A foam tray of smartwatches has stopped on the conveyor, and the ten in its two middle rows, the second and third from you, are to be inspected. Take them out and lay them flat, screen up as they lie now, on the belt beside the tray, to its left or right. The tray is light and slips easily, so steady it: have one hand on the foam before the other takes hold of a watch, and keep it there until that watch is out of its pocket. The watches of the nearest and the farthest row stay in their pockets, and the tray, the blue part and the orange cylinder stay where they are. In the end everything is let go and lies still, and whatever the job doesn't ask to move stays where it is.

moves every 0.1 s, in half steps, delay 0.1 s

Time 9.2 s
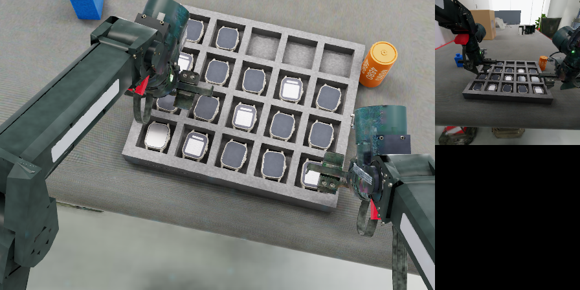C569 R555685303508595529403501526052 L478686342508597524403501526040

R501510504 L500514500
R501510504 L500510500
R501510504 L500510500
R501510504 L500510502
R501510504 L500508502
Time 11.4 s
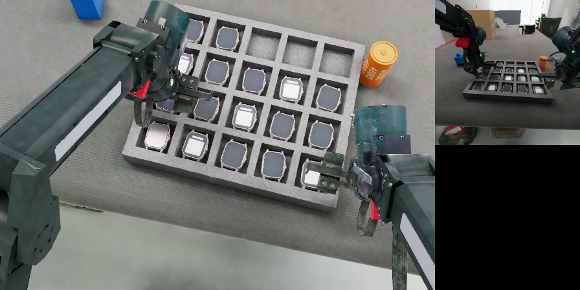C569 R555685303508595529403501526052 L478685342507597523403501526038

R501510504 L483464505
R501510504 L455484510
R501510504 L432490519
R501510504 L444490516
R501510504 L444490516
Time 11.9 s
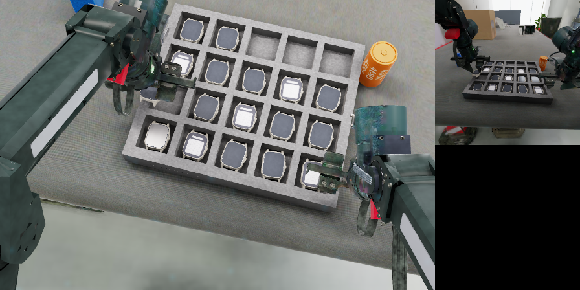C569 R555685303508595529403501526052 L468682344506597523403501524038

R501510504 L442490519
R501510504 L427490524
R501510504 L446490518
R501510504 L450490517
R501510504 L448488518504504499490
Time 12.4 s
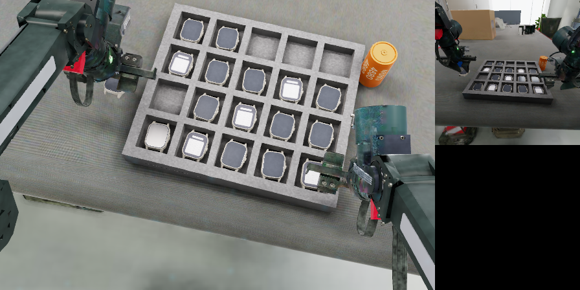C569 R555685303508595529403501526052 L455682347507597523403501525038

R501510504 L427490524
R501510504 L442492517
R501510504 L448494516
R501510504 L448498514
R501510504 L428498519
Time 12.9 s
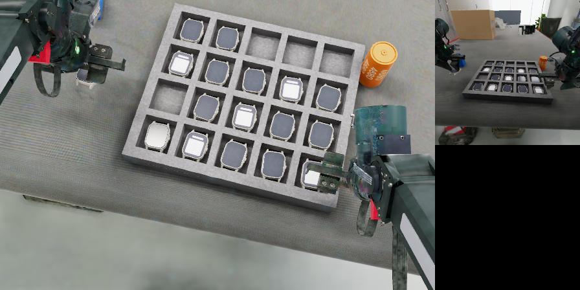C569 R555685303508595529403501526052 L442681352507597525403501525038

R501510504 L445498512
R501510504 L451508511
R501510504 L454518513
R501510504 L459518510
R501510504 L469536506
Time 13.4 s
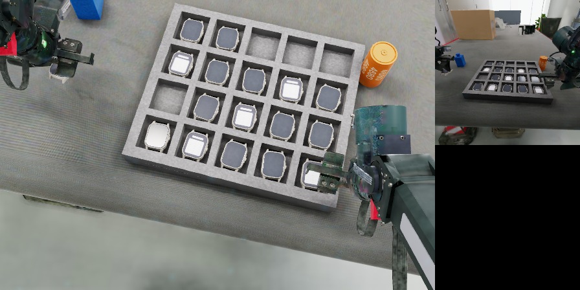C569 R555685303508595529403501526052 L428684355507597524403501524038

R501510504 L487552506
R501510504 L497554507
R501510504 L497540505
R501510504 L499516506
R501510504 L501506506
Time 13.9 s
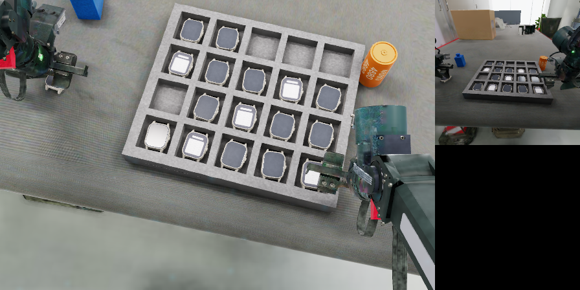C569 R555685303508595529403501526052 L426693355507597524403500525038

R501510504 L501502504502502498514
R501510504 L501502504502502498513
R501510504 L500492502502502498509
R501510504 L500480502
R501510504 L500452500
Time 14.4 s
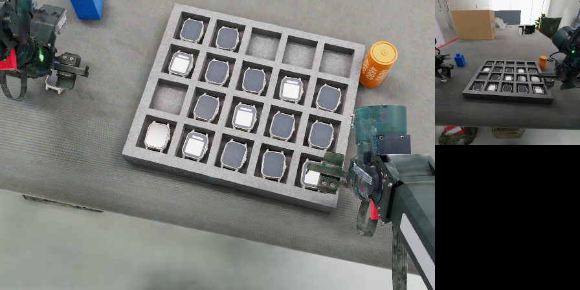C569 R555685303508595529403501526052 L426694355507597524403501525050

R501510504 L500428502
R501510504 L515428503
R501510504 L531444500
R501510504 L558472497502502498490
R501510504 L575486498504500499490
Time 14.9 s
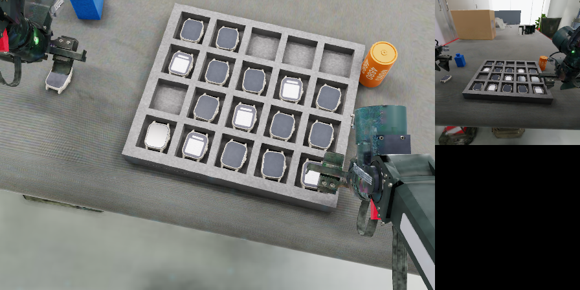C569 R555685303508595529403501526052 L431682356508597525404501527046

R501510504 L564490505506498499494
R501510504 L563490509508498499500
R501510504 L563490509508496499500
R501510504 L573490509508498499500
R501510504 L552490507506500497500
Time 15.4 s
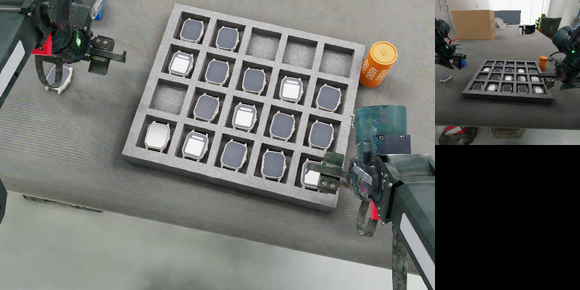C569 R555685303508595529403501526052 L448682356508596528404501527040

R501510504 L548492507506498499500
R501510504 L554498508506496499500
R501510504 L573498509508498499500
R501510504 L556498506
R501510504 L550496507
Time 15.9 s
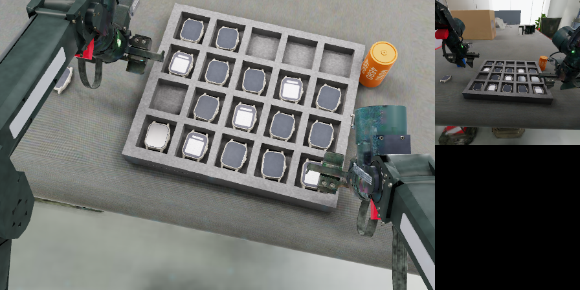C569 R555685303508595529403501526052 L464681357510594532404501528040

R501510504 L553496511506496499500
R501510504 L564500505
R501510504 L555500500
R501510504 L541502501502498500500
R501510504 L527504505504496499500
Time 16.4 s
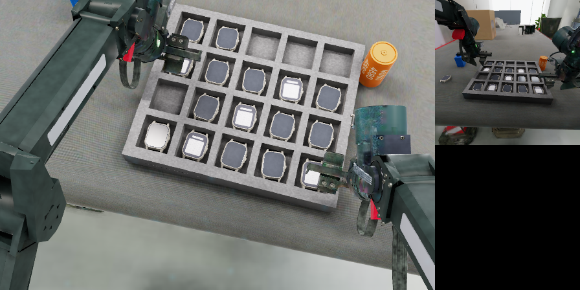C569 R555685303508595529403501526052 L475681358511593535404501527040

R501510504 L527504505
R501510504 L531502504
R501510504 L521500504
R501510504 L511506502
R501510504 L506510501
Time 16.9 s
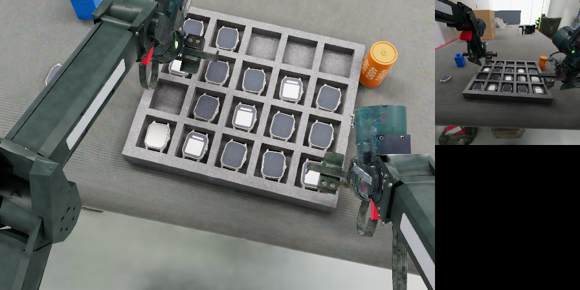C569 R555685303508595529403501526052 L481682359511593536404501527040

R501510504 L506512501
R501510504 L509512502502500500500
R501510504 L507508505
R501510504 L503506506
R501510504 L501506504
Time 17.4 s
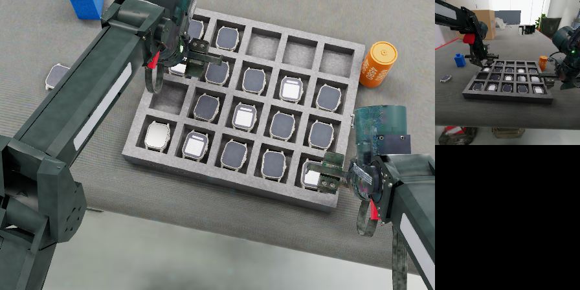C569 R555685303508595529403501526052 L483685359511593536404501527040

R501510504 L500506502
R501510504
R501510504 L501498504
R501510504 L501494504
R501510504 L501494504
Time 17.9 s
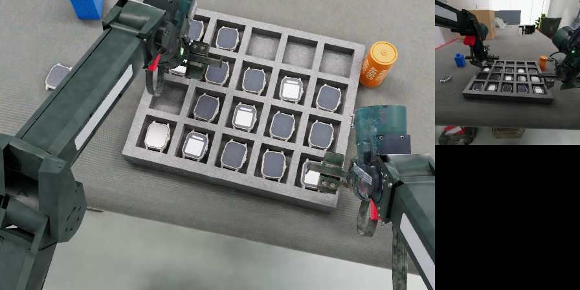C569 R555685303508595529403501526052 L483686359511593536404501527040

R501510504 L501496504
R501510504 L501496504
R501510504
R501510504
R501510504
R501510504
R501510504 L498506498
R501510504 L498510498
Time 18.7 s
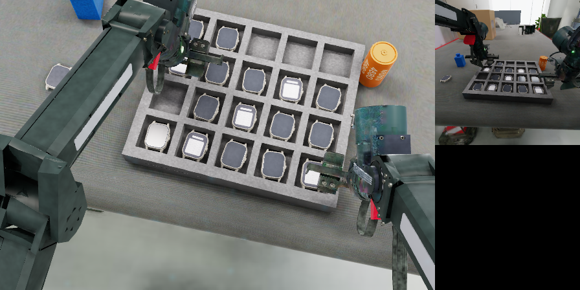C569 R555685303508595529403501526052 L483685359511592537404501527040

R501510504 L498514500
R501510504 L498514502
R501510504 L498512502
R501510504 L498512500
R501510504 L498512502
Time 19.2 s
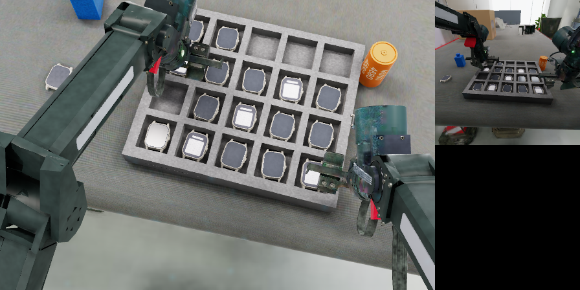C569 R555685303508595529403501526052 L483688359511592537404501527040

R501510504 L498510500
R501510504 L498506500
R501510504 L498504498
R501510504
R501510504
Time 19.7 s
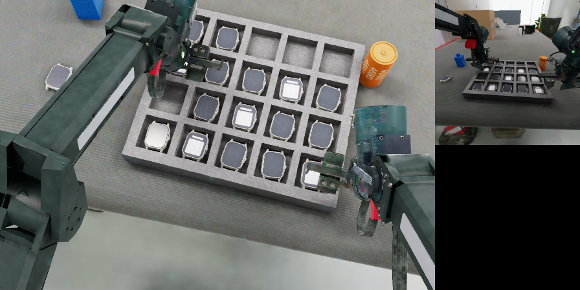C569 R555685303508595529403501526052 L483689359510592537404500526040

R501510504
R501510504
R501510504
R501510504
R501510504
R501510504
R501510504 L500498502500500500489
R501510504 L500498502500500500489
R501510504 L500498500500500502491
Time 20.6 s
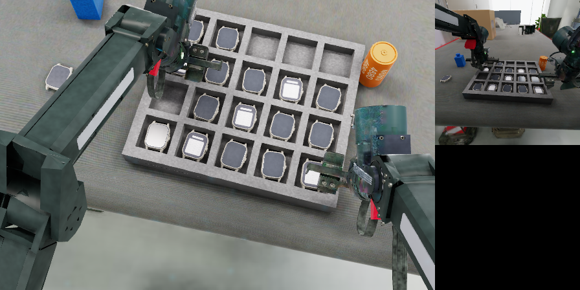C569 R555685303508595529403501526052 L483689360511592537404501526038

R501510504 L500504498500500502492
R501510504 L500504498500500500492
R501510504 L500492500
R501510504 L500480502
R501510504 L500462502
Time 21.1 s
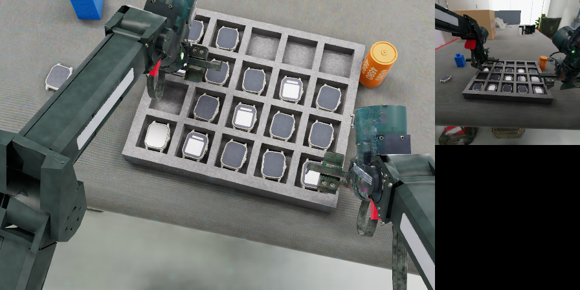C569 R555685303508595529403501526052 L482689359511593536404501526038

R501510504 L500446502
R501510504 L493456495
R501510504 L483474487
R501510504 L459490477
R501510504 L440496472
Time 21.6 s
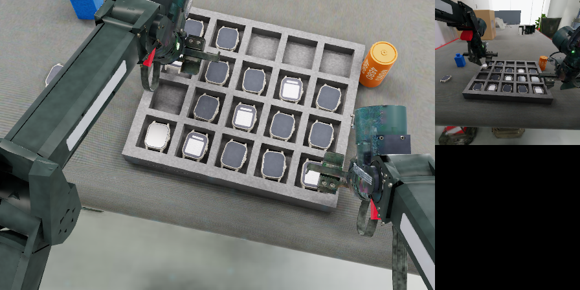C569 R555685303508595529403501526052 L479682356510593535403501526038

R501510504 L455492486
R501510504 L457488488
R501510504 L453492476
R501510504 L437494469
R501510504 L455492486
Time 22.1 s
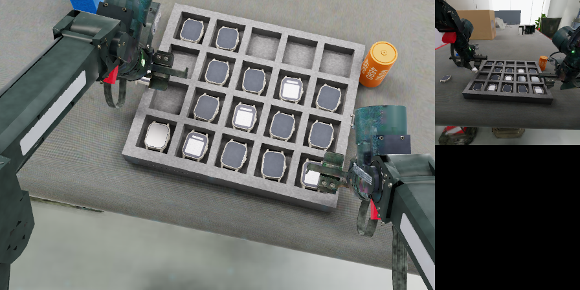C569 R555685303508595529403501526052 L465681349510593536403501525038

R501510504 L458492483
R501510504 L455494474
R501510504 L435492469
R501510504 L454492484
R501510504 L458492481
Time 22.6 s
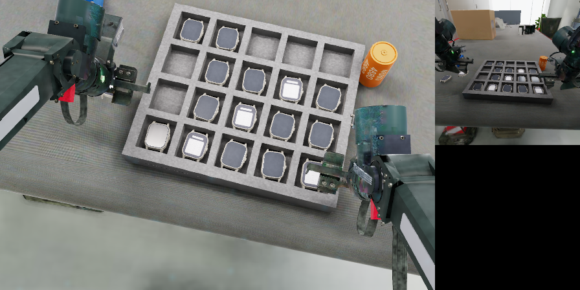C569 R555685303508595529403501526052 L452681344510593536403501524038

R501510504 L452494472
R501510504 L435494467502500500490
R501510504 L456494484
R501510504 L464506482
R501510504 L457518475
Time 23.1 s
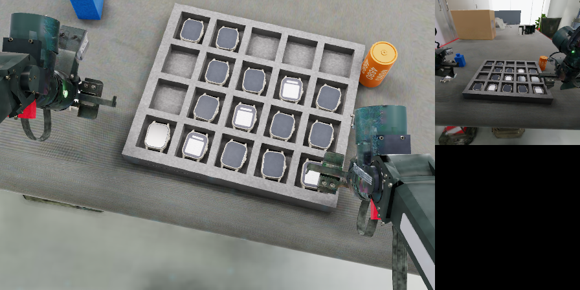C569 R555685303508595529403501526052 L442681337510593537403501525038

R501510504 L462514483
R501510504 L477530494
R501510504 L496550499506504499490
R501510504 L497554496
R501510504 L498540500
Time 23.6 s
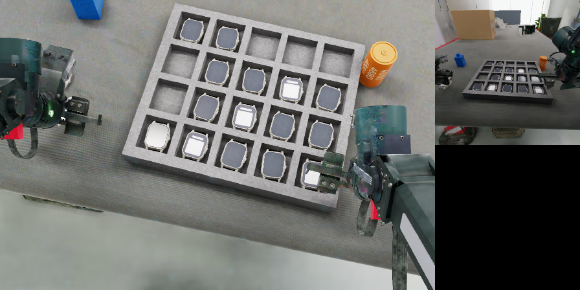C569 R555685303508595529403501526052 L435691333510593536403500525038

R501510504 L503516508
R501510504 L503510506
R501510504 L504506501502502498514
R501510504 L504504499500502498513
R501510504 L504490497500500498509
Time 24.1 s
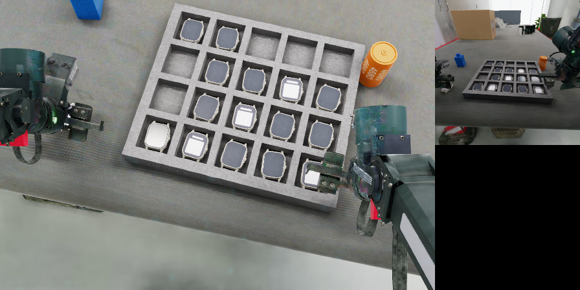C569 R555685303508595529403501526052 L435694334510592538403500525049

R501510504 L502480498
R501510504 L502452498
R501510504 L504430501
R501510504 L520434500
R501510504 L538454497496502501500
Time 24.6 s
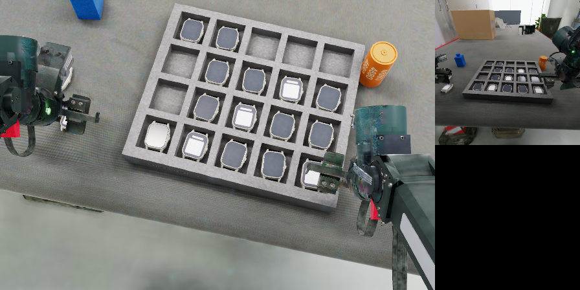C569 R555685303508595529403501526052 L436683335510592539403500525050

R501510504 L562480493492502501490
R501510504 L573492497492500501490
R501510504 L567502498494498501494
R501510504 L566506496492496501500
R501510504 L567504500492496501500
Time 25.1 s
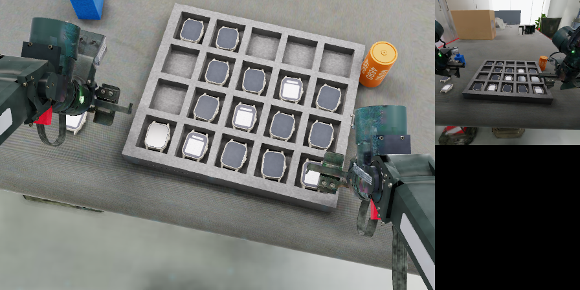C569 R555685303508595529403501526052 L451680336510593535404500527040

R501510504 L575502500494498501500
R501510504 L550502497
R501510504 L548502497494496501500
R501510504 L555502502492496503500
R501510504 L575504498492498501500
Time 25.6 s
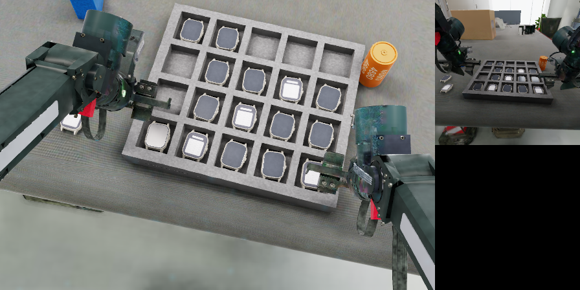C569 R555685303508595529403501526052 L466680337509594532403500526040

R501510504 L553504492494500501500
R501510504 L546504496494498503500
R501510504 L553504502494496503500
R501510504 L571504499492498503500
R501510504 L553506492492498501500
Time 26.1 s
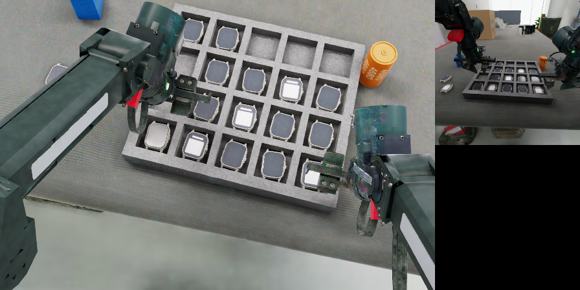C569 R555685303508595529403501526052 L482680338509595529404501527040

R501510504 L537508493494498503500
R501510504 L528508499494496503500
R501510504 L534510498
R501510504 L531510494
R501510504 L519508494
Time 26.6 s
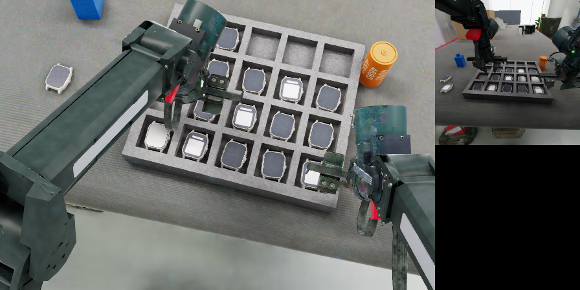C569 R555685303508595529403501526052 L491681338509596526404501527040

R501510504 L512510498
R501510504 L508514499
R501510504 L508518497496500503500
R501510504 L509516496
R501510504 L508512497
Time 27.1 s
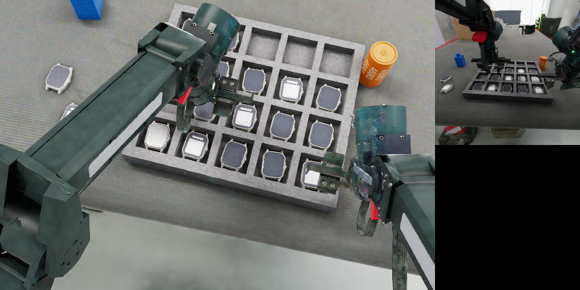C569 R555685303508595529403501526052 L494683338508596525404501526040

R501510504 L504512497
R501510504 L500514498
R501510504 L500512498
R501510504 L500508498
R501510504 L500506498
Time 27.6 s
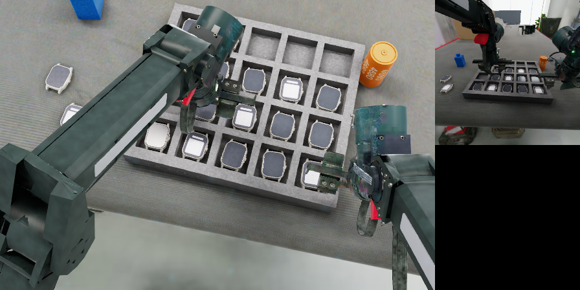C569 R555685303508595529403501526052 L495685338508597525404501527040

R501510504 L499506496
R501510504 L499506496
R501510504 L500506498
R501510504 L500502500
R501510504
R501510504
R501510504
R501510504 L500504500
R501510504 L500508500
R501510504 L500514500
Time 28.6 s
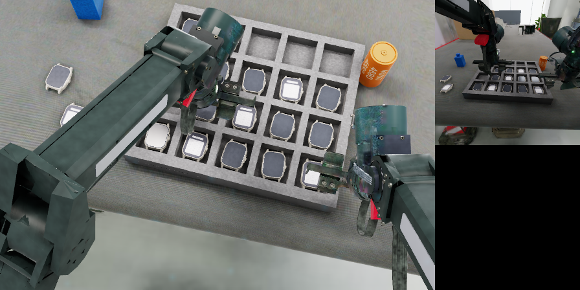C569 R555685303508595529403501526052 L495686338508597525403501526040

R501510504 L500518500
R501510504 L500512500
R501510504 L500510500
R501510504 L500510500
R501510504 L500508500
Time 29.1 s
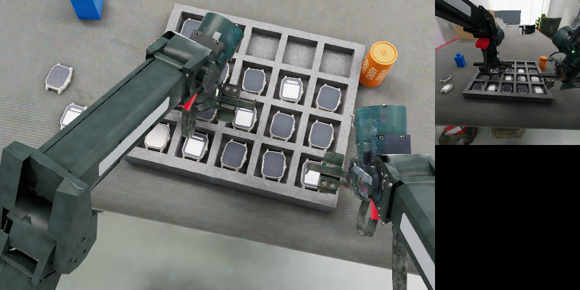C569 R555685303508595529403501526052 L495689338507597525403501526040

R501510504 L500506498
R501510504
R501510504
R501510504
R501510504
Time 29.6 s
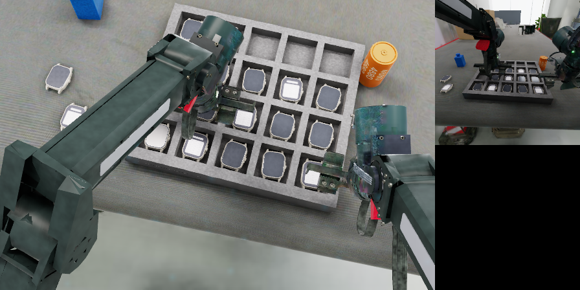C569 R555685303508595529403501526052 L495690338507597524403501526040

R501510504
R501510504
R501510504 L500498500500500500489
R501510504 L500498500500500500489
R501510504 L500498500500500500491
R501510504 L500498500500500500491
R501510504 L500498500500500500491
R501510504 L500490500
R501510504 L500482500
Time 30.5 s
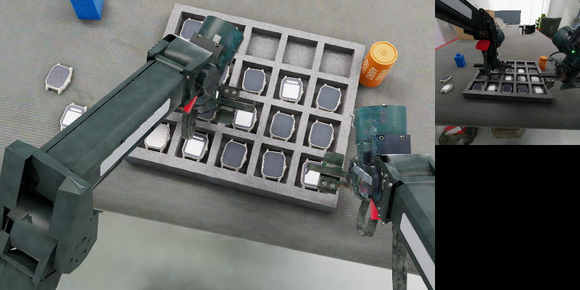C569 R555685303508595529403501526052 L494689338507597524403500526039

R501510504 L500466502
R501510504 L500452502
R501510504 L496456499
R501510504 L489468496
R501510504 L466486492
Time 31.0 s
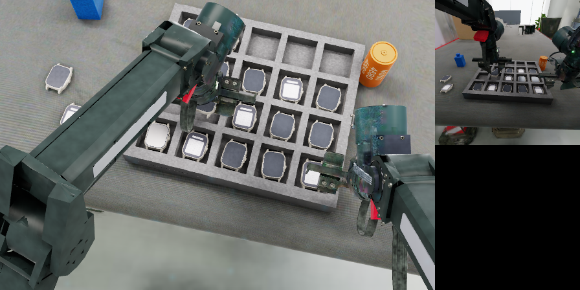C569 R555685303508595529403501526052 L494681338507597525403501526039

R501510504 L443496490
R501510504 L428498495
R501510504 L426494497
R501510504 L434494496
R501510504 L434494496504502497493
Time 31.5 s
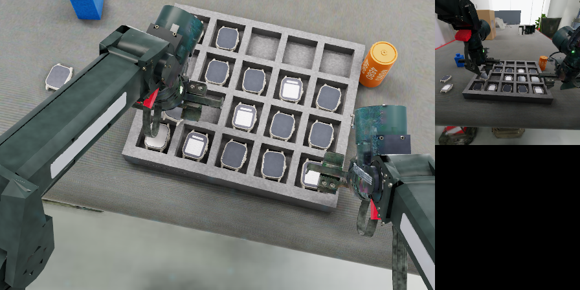C569 R555685303508595529403501526052 L478681335506597524403500524031

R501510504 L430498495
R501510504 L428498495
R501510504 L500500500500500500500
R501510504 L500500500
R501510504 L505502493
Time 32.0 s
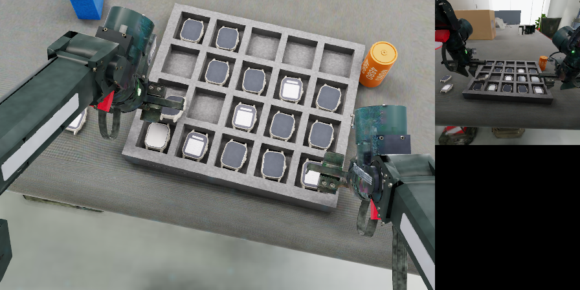C569 R555685304508595529403501526052 L470681333507597525403500525030

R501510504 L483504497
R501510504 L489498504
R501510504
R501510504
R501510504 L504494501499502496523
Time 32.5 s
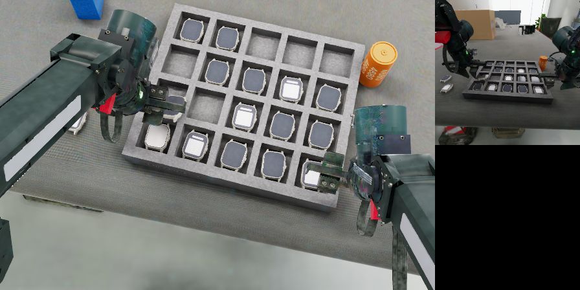C569 R555685304508595529403501526052 L468681333506597523403501524030

R501510504 L507494505499502494523
R501510504 L520492511495502485513
R501510504 L526494511492502479500
R501510504 L521500506491500483500
R501510504 L519502503492500487500
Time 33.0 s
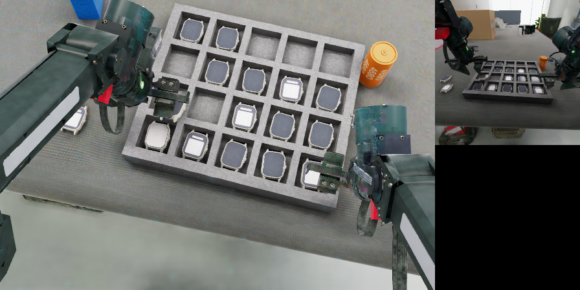C569 R555685304508595529403501526052 L472679336516596522404511525052

R501510504 L517504503494500489500
R501510504 L517504505494500489500
R501510504 L515506505494500489500
R501510504 L515506503494500491500
R501510504 L508506501495500493500
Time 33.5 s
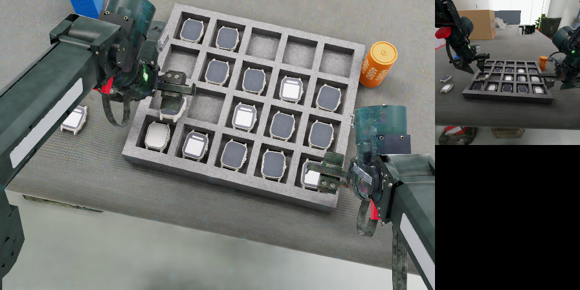C569 R555685304508595529403501526052 L476679337524595519405518526052

R501510504 L509504502495500493500
R501510504 L511504504494500491500
R501510504 L508506501495500495500
R501510504 L504506497
R501510504 L500506498
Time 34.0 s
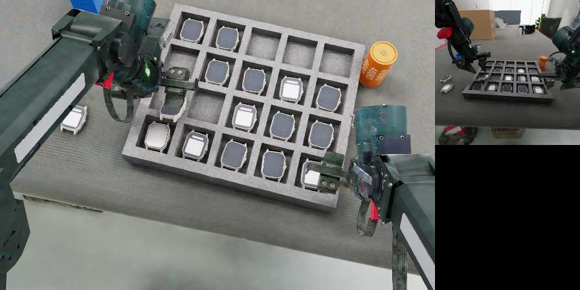C569 R555685304508595529403501526052 L478679338527595517406522526052

R501510504 L500504498
R501510504 L500506498
R501510504 L500506498
R501510504 L500504498
R501510504
R501510504
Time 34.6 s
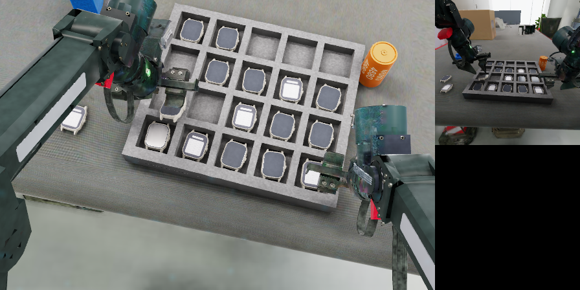C569 R555685304508595529403501526052 L478680338527595516406523526052

R501510504
R501510504
R501510504
R501510504 L506504499
R501510504 L509508496
R501510504 L513514496
R501510504 L516518497
R501510504 L510514498
R501510504 L506512499
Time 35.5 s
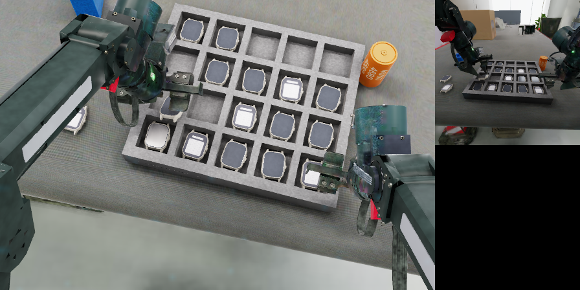C569 R555685304508595529403501526052 L480682337528595516406523525052

R501510504 L504514501
R501510504 L504514501
R501510504 L504516499
R501510504 L504516499
R501510504 L504510501
